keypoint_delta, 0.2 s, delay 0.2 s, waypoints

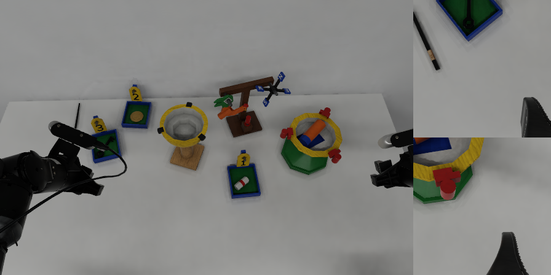R 393 593 296, 5 78 62, 96 -22 20, 46. L -260 600 272, 4 91 42, 91 13 -38, 20. Camera 782, 0 86 52, 100 0 0

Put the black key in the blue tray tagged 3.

R500500500504499501496501499 L500497497503499501495497504
